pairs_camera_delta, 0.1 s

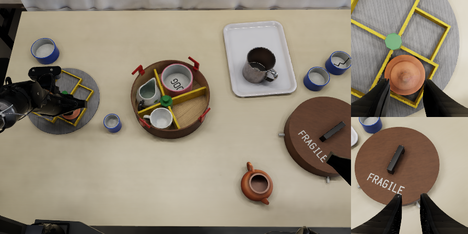R 384 99 630, 35 -22 91, 85 49 -20, 20. L -308 -29 863, 3 7 100, 100 0 -3, 36. Camera 849, -1 -37 -93

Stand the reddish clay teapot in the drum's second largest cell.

R: position x=-60 y=-4 z=+46 rotation rx=-12.1 ry=-11.7 rz=-15.1 grip=+1 | L: position x=-5 y=-6 z=-68 rotation rx=+6.0 ry=-1.3 rz=-0.6 grip=+1
